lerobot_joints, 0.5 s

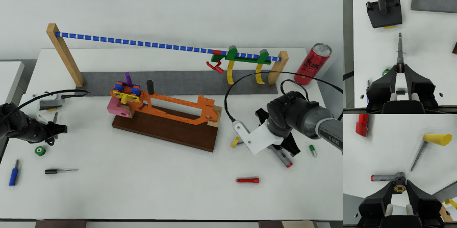R joints 13 97 -50 -17 46 -96, 295 -281 49, 14 -21 -97, 86 51 1, 30. L joints 11 91 -43 -8 31 12, 303 353 52, 30 3 -95, 8 -100 -1, 18. Camera -4 -7 705, 50 2 -87, 1 -100 -1
{"right_j1.pos": 12.5, "right_j2.pos": 96.8, "right_j3.pos": -50.3, "right_j4.pos": -17.4, "right_j5.pos": 45.7, "right_j6.pos": -96.4, "right_grip.pos": 34, "left_j1.pos": 11.4, "left_j2.pos": 90.7, "left_j3.pos": -43.4, "left_j4.pos": -8.3, "left_j5.pos": 30.7, "left_j6.pos": 12.4, "left_grip.pos": 20}

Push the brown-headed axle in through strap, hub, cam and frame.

{"right_j1.pos": 12.8, "right_j2.pos": 97.4, "right_j3.pos": -49.2, "right_j4.pos": -18.6, "right_j5.pos": 44.1, "right_j6.pos": -94.5, "right_grip.pos": 20, "left_j1.pos": 11.4, "left_j2.pos": 90.7, "left_j3.pos": -43.4, "left_j4.pos": -8.3, "left_j5.pos": 30.7, "left_j6.pos": 12.4, "left_grip.pos": 4}
